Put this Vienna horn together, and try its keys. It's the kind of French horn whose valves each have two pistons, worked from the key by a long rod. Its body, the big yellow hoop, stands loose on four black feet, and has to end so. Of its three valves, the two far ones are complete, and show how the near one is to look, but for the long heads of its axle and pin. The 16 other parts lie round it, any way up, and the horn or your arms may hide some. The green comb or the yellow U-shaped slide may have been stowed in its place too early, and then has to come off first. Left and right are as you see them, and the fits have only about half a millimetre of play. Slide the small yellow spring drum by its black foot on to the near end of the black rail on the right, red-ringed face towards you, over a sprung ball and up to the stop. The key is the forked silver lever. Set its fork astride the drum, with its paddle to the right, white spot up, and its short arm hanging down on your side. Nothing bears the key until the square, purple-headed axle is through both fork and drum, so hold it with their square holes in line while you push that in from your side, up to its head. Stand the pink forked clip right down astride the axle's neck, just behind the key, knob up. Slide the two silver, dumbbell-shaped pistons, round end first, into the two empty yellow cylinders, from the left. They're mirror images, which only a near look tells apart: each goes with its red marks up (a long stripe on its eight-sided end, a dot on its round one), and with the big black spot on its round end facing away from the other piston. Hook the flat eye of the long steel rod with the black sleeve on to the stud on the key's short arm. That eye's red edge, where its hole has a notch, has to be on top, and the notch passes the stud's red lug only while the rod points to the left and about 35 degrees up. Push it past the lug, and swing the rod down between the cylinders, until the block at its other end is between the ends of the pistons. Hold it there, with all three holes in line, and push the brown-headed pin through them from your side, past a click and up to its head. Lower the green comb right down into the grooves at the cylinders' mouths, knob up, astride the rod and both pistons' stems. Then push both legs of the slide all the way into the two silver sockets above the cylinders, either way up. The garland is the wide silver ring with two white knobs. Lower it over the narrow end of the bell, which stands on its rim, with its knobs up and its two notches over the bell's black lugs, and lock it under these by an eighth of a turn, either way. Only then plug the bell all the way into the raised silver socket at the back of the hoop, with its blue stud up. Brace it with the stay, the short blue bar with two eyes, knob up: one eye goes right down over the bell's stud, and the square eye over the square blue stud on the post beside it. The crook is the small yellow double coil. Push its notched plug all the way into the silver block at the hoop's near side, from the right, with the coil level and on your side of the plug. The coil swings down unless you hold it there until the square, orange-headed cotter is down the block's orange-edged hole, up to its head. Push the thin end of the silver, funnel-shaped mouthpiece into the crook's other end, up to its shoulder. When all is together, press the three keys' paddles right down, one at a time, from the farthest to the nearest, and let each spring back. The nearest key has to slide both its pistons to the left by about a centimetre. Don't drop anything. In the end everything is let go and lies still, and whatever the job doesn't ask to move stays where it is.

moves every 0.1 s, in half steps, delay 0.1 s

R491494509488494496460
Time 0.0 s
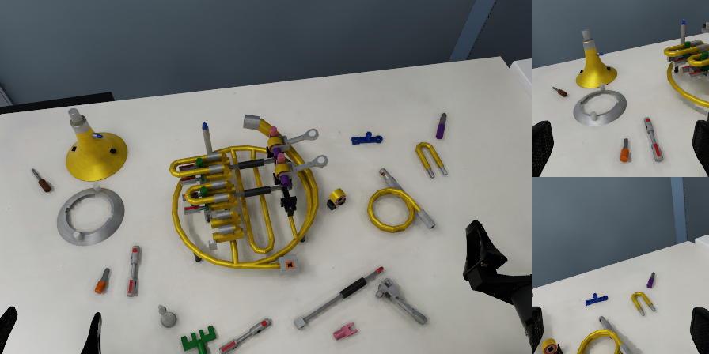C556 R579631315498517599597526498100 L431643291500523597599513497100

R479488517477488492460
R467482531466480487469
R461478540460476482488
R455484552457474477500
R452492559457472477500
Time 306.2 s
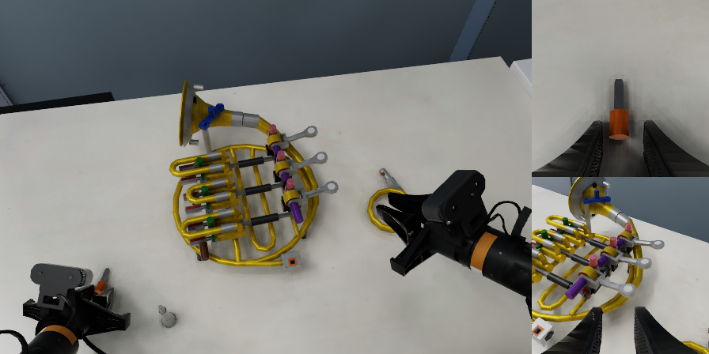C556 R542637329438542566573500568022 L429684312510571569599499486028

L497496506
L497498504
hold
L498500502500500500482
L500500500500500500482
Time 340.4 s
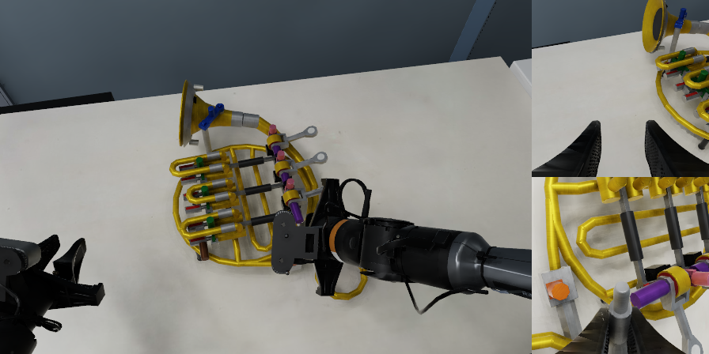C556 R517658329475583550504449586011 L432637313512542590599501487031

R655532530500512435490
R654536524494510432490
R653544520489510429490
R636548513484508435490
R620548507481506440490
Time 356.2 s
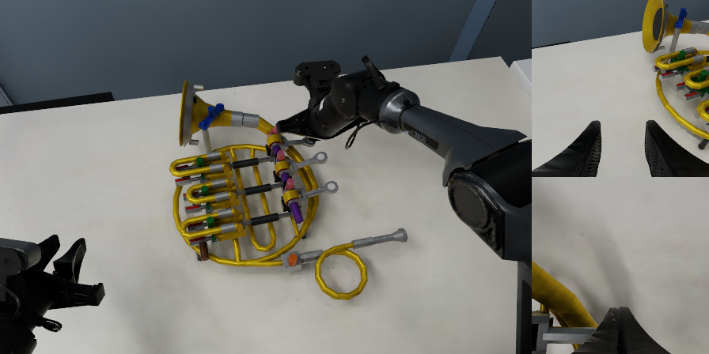C556 R519664383478590538596513525000 L432637313512542590599501487031

R503436478495498495500
R506446462495498495500
R510458449
R509476457
R507488459
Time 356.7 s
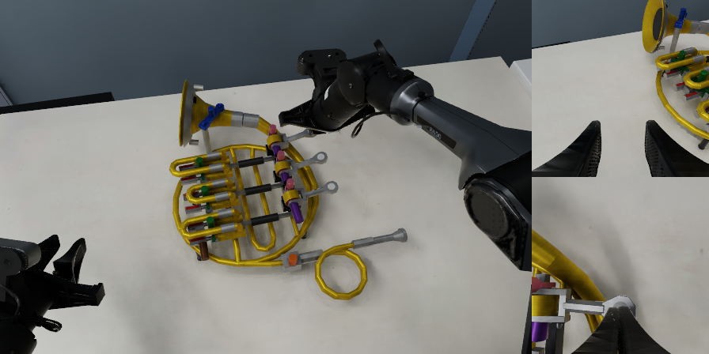C556 R520655378479592535596513525000 L432637313512542590599501487031

R506492462
R506492462
R502488476506498499500
R499486482506498501500
R498486486506498501500
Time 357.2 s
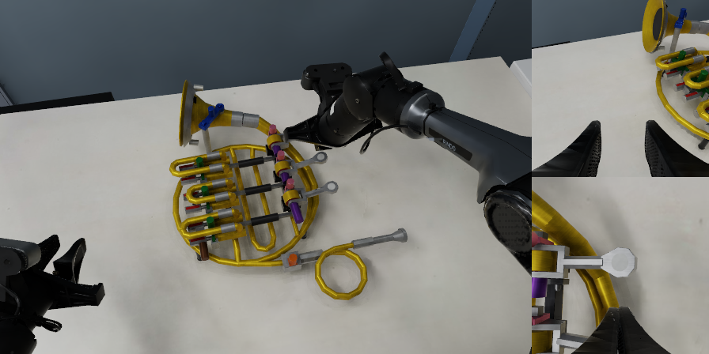C556 R522656370481593532596512524000 L432637313512542590599501487031

R499486484506496501500
R499488484506496501500
R497488483506498501500
R496488485
R496486489
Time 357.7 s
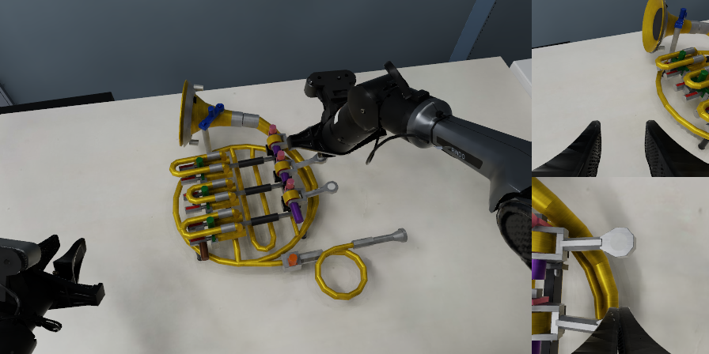C556 R523656367480592533596512524000 L432637313512542590599501487031

R495484495506496499500
R496484499506496499500
R496484501506496499500
R496486501
R496486501
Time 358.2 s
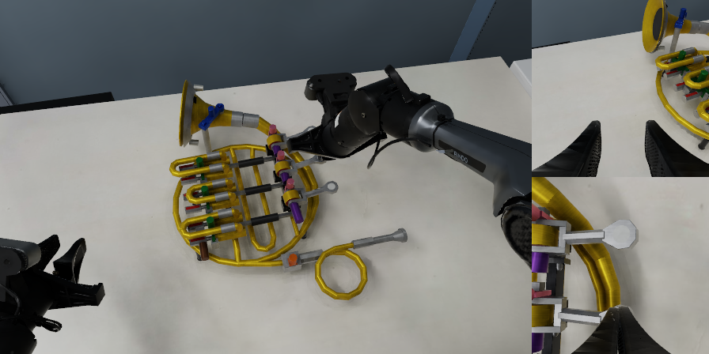C556 R523656366480592533596512525000 L432637313512542590599501487031

R496488501
R498492502
hold
hold
R500506500
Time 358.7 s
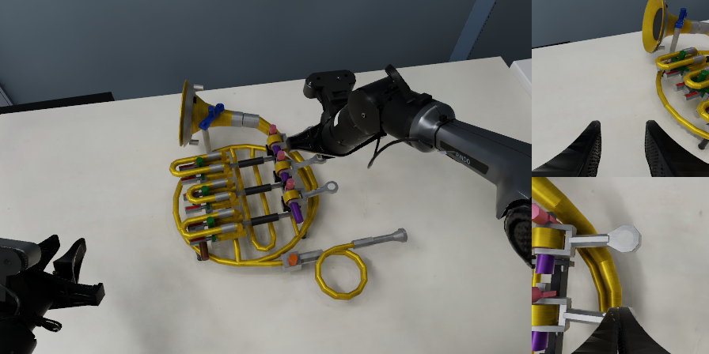C556 R523655366480592535596511526000 L432637313512542590599501487031

R498512500
R500516500
R500518500
R500522500
R500526500
R500530500
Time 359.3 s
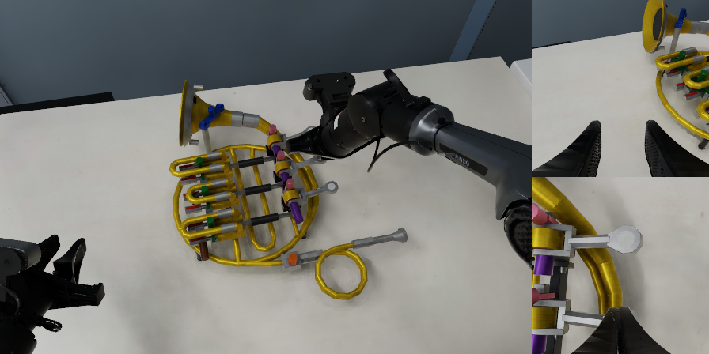C556 R522656366479591536596511526000 L432637313512542590599501487031

R500530500
R500530500
R502534498
R503540496494502499500
R503540496494502499500
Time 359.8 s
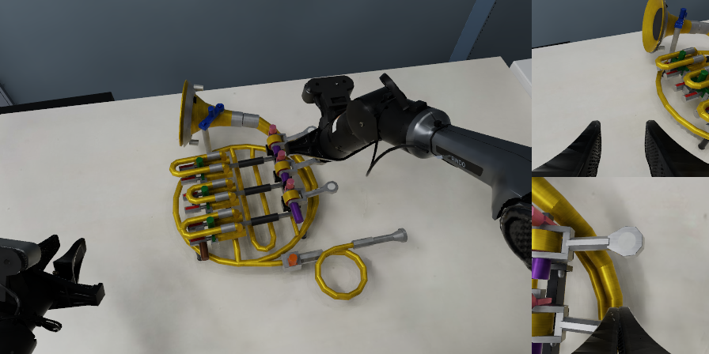C556 R522658367479590537596512527000 L432637313512542590599501487031

R503540496494502499500
R503538494494502499500
R503540494494502499500
R501538494494502499500
R501540494492500499500
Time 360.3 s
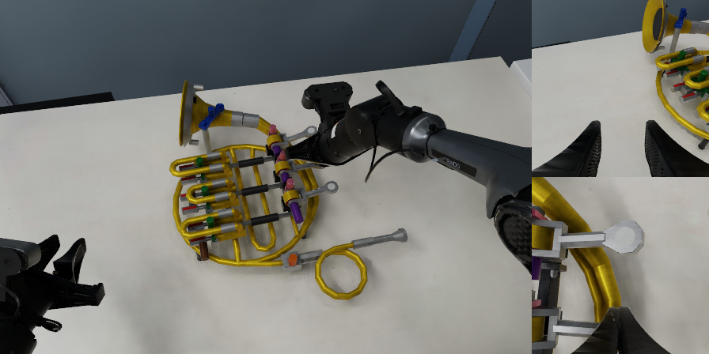C556 R522661367479590538596512526000 L432637313512542590599501487031

R503540494492500499500
R503536494494502499500
R503532494494502499500
R503528492494502499500
R503526492492502499500
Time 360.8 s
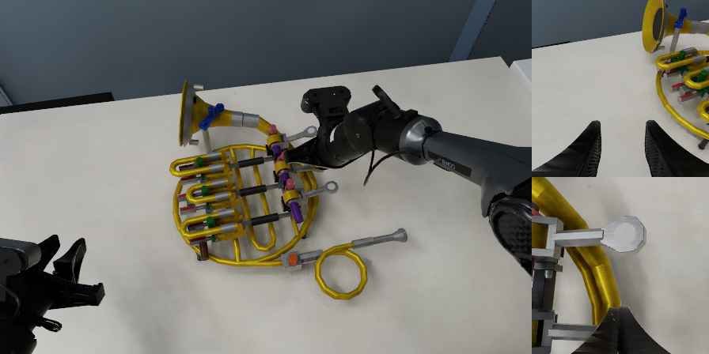C556 R522664367478590538596512527000 L432637313512542590599501487031

R503526492492502499500
R503526492492502499500
R503522492492502499500
R500500500500500500500
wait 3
R503484496
R505466495496502499500
R508448489494502497500
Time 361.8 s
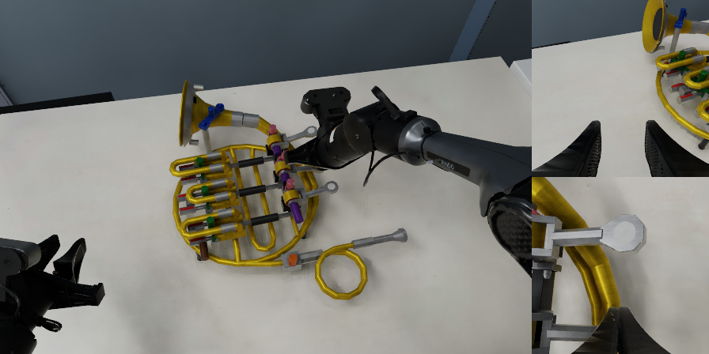C556 R522664367479590538596512527000 L432637313512542590599501487031

R510434485492502497500
R513442470
R515456454
R512474463
R512486463
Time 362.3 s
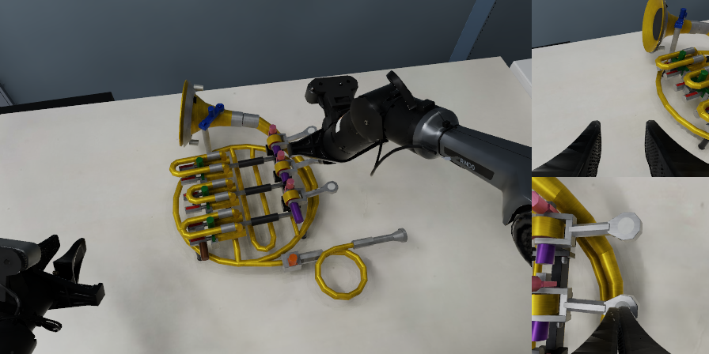C556 R523655363480592535596512525000 L432637313512542590599501487031

R512490465
R512490465
R505486479
R502484486506498501500
R502484488506498501500
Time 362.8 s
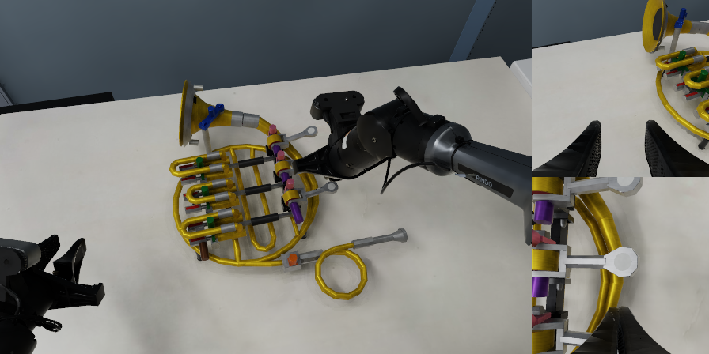C556 R525656355481593532596511525000 L432637313512542590599501487031

R504486488506498501500
R504486488506500503500
R502486488506500503500
R502486488506500501500
R501486494506498501500
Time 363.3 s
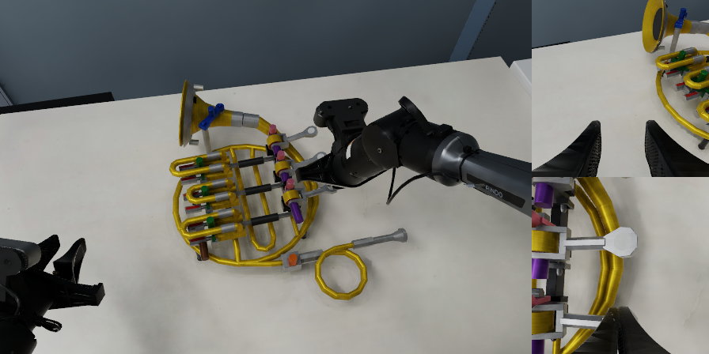C556 R526656352481593532596512525000 L432637313512542590599501487031

R500484500506498501500
R499484504506498501500
R499484504506500501500
R499484504506500503500
R499484504506498503500
R499486504
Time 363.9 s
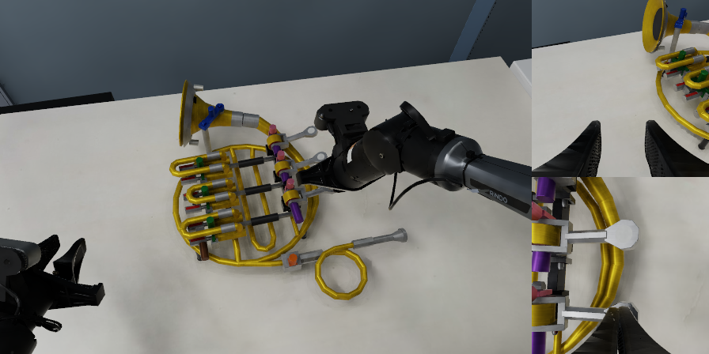C556 R526656351480592533596511525000 L432637313512542590599501487031

R499492504
hold
hold
R500504502
R500510502
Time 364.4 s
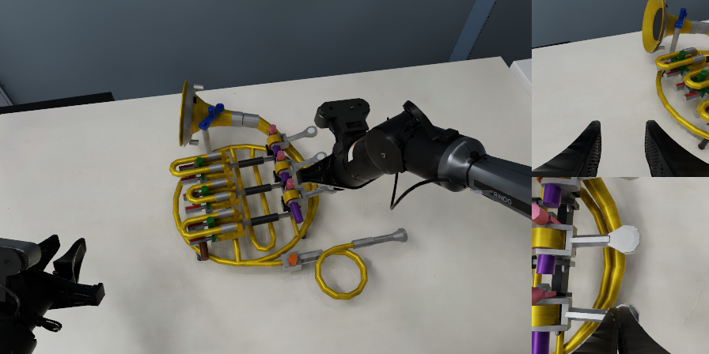C556 R526655351480592534596512526000 L432637313512542590599501487031

R500516502
R502522500
R502524500
R502528500
R502530500
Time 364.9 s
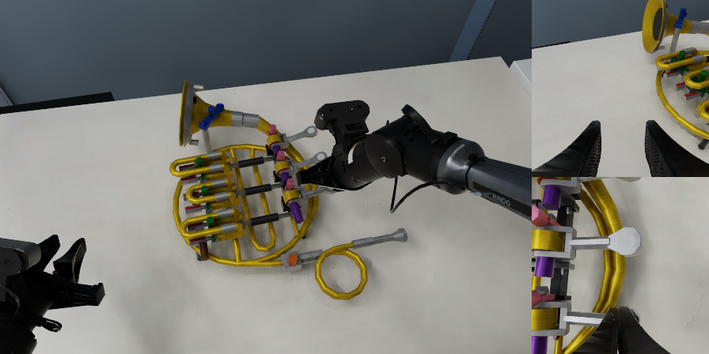C556 R526656351479591536596512527000 L432637313512542590599501487031

R502530498
R502530498
R500530498
R500530500
R500530498
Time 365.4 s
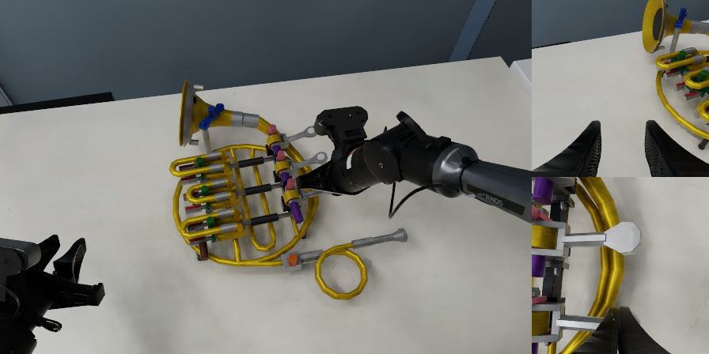C556 R526659352479591536596512527000 L432637313512542590599501487031

R501532496
R503534496
R503536496
R503534494
R503534494
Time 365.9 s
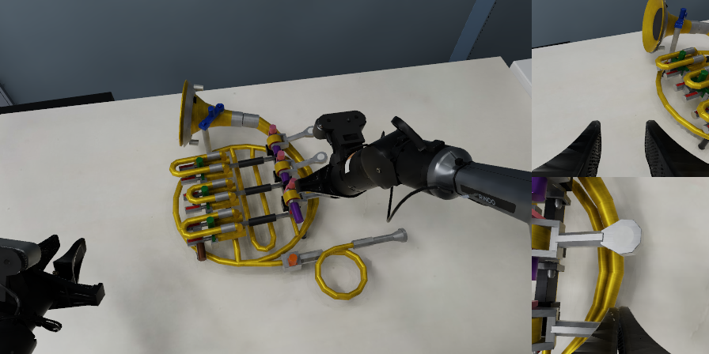C556 R526662352478590537596512527000 L432637313512542590599501487031

R503534494
R503532492
R503528492
R503524492494502497500
R503522492494502497500
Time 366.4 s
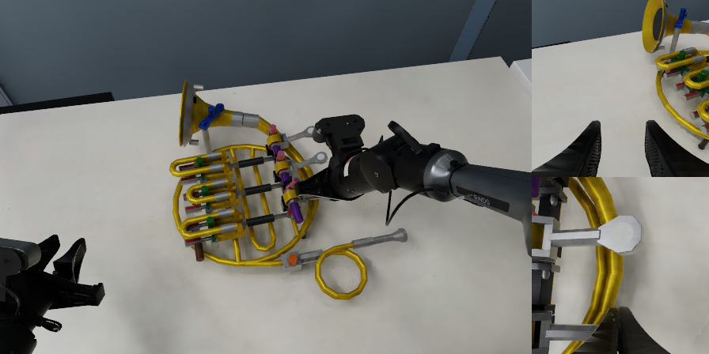C556 R526664353478590537596512527000 L432637313512542590599501487031

R504522490494502497500
R502522490494502497500
R501520492494500497500
R503520492494500497500
R503520492495500495500
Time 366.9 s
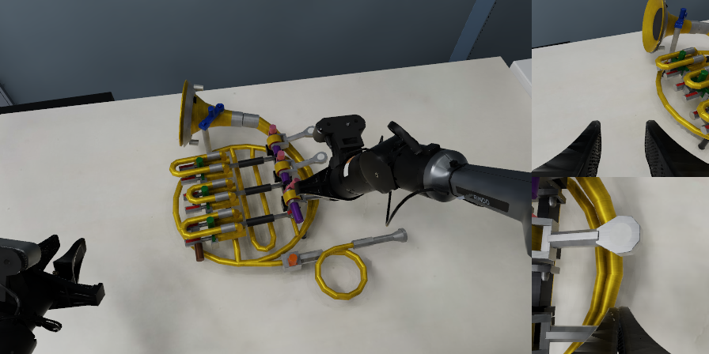C556 R526664353478590538596513526000 L432637313512542590599501487031

R500500500500500500500
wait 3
R503484496498500498500
R505466493496500497500
R506448487495500495500
R507432483495498495500
R504428485
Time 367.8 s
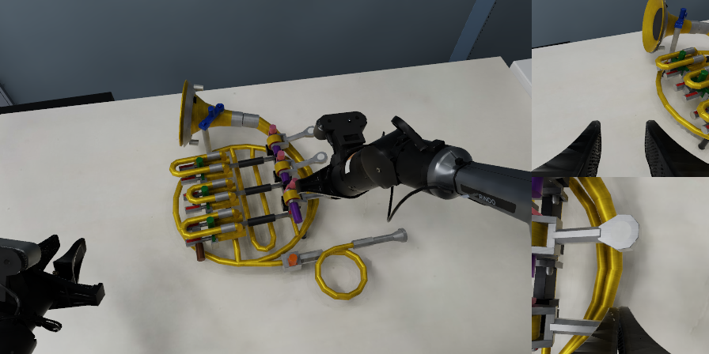C556 R526661351479591535596512525000 L432637313512542590599501487031

R504428486
R501446492
R498462498
R498476502
R495478503
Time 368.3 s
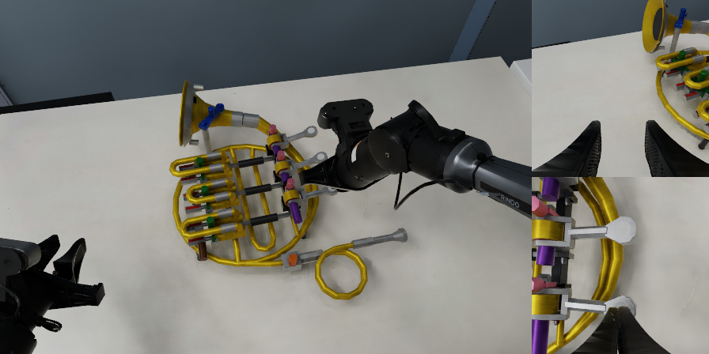C556 R527653349481592533596511525000 L432637313512542590599501487031

R497482504
R498488502
R500496500
hold
hold
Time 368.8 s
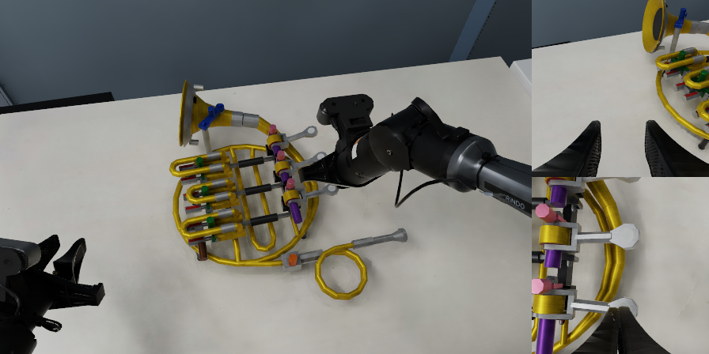C556 R527651349480592534596511527000 L432637313512542590599501487031

hold
R502478488500500500540
R504456474500500500540
R509430455500502500538
R513416443498502500518
R511442457498502500506
R508472477
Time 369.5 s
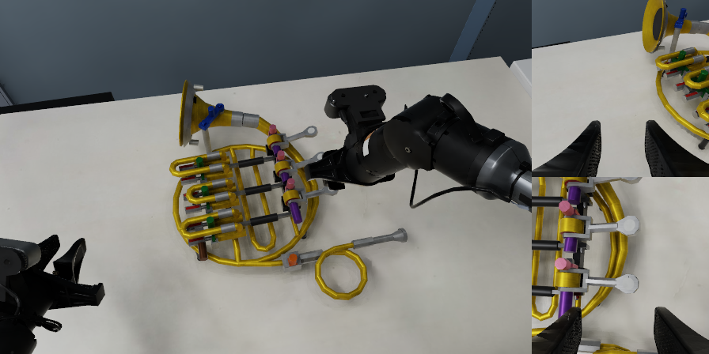C556 R528639343480592535596511526049 L432637313512542590599501487031

R503496492
R502504498
hold
hold
hold
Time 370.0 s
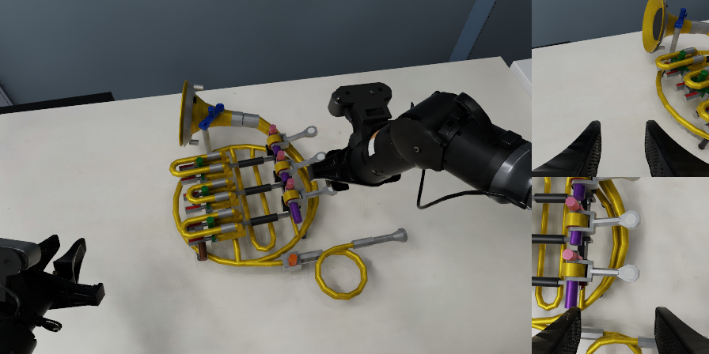C556 R528637341480592534596511526050 L432637313512542590599501487031

hold
hold
hold
hold
hold
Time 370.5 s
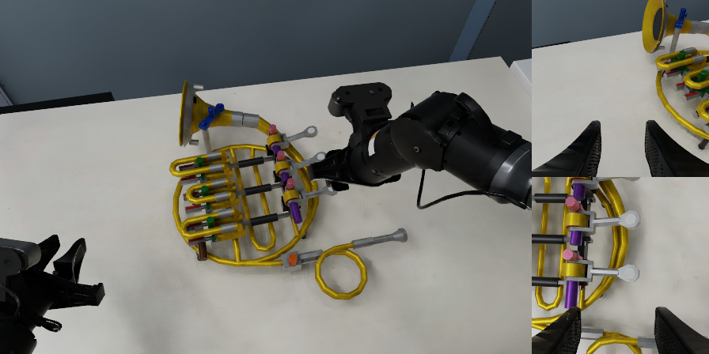C556 R528637341480592534596511526050 L432637313512542590599501487031

hold
hold
hold
hold
hold
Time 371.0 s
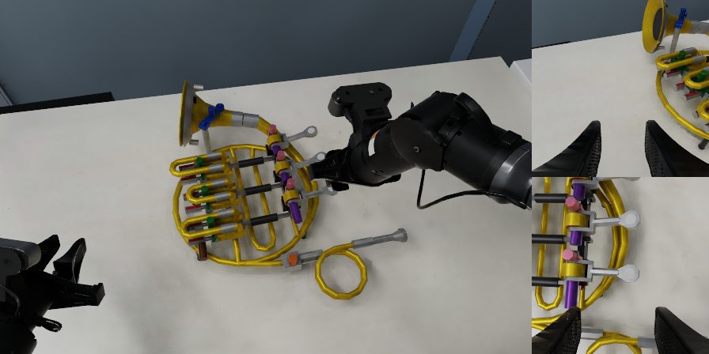C556 R528637341480592534596511526050 L432637313512542590599501487031

done
